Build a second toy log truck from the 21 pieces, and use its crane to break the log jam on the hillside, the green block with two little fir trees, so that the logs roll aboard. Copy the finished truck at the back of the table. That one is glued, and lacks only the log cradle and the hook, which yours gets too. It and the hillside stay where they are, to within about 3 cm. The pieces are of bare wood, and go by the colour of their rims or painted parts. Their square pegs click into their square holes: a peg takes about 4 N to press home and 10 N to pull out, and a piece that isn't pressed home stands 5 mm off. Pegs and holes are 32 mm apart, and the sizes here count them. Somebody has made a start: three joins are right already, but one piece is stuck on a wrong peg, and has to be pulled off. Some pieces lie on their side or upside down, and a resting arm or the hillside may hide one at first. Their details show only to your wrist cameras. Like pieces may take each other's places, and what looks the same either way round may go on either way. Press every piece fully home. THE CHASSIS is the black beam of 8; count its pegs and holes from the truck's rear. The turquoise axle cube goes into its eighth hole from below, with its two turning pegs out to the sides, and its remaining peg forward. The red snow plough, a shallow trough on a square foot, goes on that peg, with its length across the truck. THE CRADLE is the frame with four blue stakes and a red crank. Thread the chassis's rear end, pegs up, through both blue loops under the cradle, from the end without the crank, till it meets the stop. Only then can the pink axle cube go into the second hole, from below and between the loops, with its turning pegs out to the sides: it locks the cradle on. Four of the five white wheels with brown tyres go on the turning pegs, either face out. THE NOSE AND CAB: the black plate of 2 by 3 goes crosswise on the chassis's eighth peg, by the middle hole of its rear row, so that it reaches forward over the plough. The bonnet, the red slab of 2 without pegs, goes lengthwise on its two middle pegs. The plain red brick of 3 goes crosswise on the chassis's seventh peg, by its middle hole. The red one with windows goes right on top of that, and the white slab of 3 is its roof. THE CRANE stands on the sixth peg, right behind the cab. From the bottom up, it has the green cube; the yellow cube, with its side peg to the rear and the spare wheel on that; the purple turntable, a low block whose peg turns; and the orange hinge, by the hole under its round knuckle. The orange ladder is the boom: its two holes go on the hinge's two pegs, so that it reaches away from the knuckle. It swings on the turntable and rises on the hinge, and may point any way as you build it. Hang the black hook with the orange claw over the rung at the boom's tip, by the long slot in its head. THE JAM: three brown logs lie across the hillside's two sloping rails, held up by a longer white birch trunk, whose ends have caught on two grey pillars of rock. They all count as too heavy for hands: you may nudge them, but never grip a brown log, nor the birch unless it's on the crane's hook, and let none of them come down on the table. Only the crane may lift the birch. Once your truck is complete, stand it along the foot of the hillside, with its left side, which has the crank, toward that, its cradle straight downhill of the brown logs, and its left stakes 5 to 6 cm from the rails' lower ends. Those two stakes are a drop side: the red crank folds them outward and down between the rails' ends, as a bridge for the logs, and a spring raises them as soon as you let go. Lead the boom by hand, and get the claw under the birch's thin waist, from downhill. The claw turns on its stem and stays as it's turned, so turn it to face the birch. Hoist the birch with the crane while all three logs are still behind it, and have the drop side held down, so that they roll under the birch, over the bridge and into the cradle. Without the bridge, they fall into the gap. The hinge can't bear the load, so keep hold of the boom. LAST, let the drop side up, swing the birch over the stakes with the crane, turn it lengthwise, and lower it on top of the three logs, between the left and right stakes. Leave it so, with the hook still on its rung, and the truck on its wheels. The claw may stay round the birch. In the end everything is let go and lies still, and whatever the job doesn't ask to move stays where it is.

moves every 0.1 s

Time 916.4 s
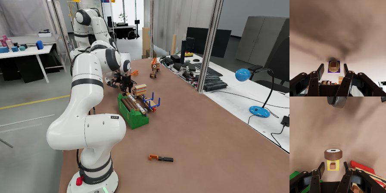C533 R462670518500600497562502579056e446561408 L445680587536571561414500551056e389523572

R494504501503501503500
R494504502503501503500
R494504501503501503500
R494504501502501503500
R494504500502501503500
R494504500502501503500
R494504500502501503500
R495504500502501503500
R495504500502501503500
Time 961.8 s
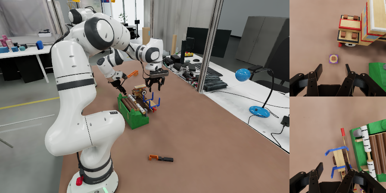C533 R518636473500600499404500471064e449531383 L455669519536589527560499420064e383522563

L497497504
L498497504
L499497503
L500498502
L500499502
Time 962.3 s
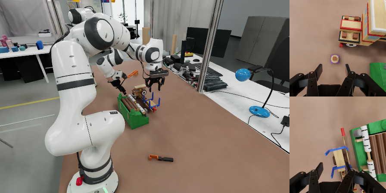C533 R518636473500600499404500471064e449530383 L454668519536589527560500420064e382522564

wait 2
R495493503500496499492 L496497512501499501492
R491485507500492499492 L493495522502498502492
R485481512500488499493 L490493535502496503494
R481479515500484499500 L489490543502494504500
R478481515499482499500 L488489547502493504500
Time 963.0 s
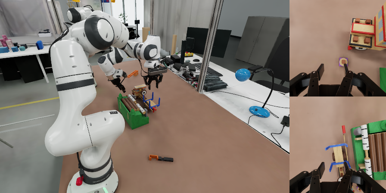C533 R515632477502600501407503462056e449529381 L451667529531590531564504423056e379520567

R477486513498481499500 L490489550502493505500
R477490512497480499500 L492489551502493506500
R478493512497480499500 L493490550502493506500
R479495512497480499500 L495491550501493507500
R479496512497480499500 L495492549500492507500
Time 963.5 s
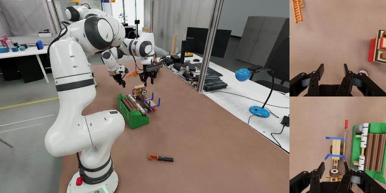C533 R507628483504600502418504443056e448529380 L449664547520591537570513430056e372518574

R479498511496480499500 L496492548500492507500
R479499511496480499500 L498493549499492508500
R479501512496479499500 L499493548498492508500
R480503512496480499500 L500493548497492508500
R481505512496480498500 L502494548497492508500
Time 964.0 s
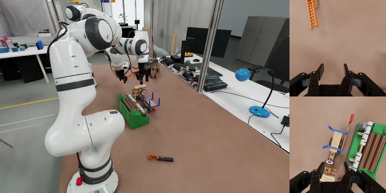C533 R500627488505600502431505427056e447529381 L447662564508592537575519437056e369517578

R483508512496480498500 L503494548496493508500
R484509513496480498500 L504495547495493508500
R485512514496480497500 L507495547494493508500
R486514516496480497500 L510495548494493508500
R487515516496480497500 L513495547493493508500
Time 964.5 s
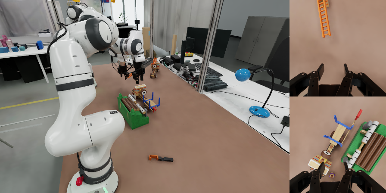C533 R491628492505600503449505414056e445530382 L447661581494595531579524443056e368516583

R488517517496480496500 L516496547493493507500
R488519518497480496500 L518498548492493506500
R488520518497480496500 L519500548492493506500
R488521519497480496500 L521502549492494506500
R489522519497480496500 L523504550492494506500
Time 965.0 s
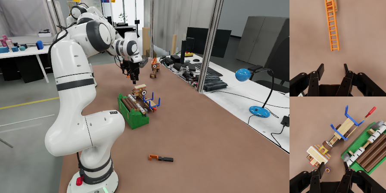C533 R482631498506600503472505404056e443533385 L451659600484597517582523448056e370517586

R489523519497480496500 L524505550492495505500
R489525519497480496500 L525505551492495504500
R489527519497480495500 L526506552492495504500
R489528518497480495500 L526506553492496503500
R489529518497480495500 L526507554492496502500
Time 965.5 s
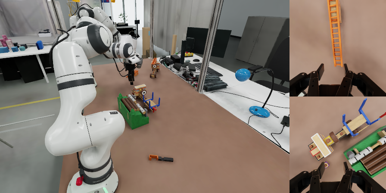C533 R475636504508600505495505400056e441536389 L457658615481598503585518450056e379519589

R488530518497480495500 L527507555492496502500
R489530518497480495500 L526508554492496501500
R489532519498480494500 L527508555493497501500
R489534519498480494500 L527509556493497500500
R489535518498481494500 L527509555493497500500
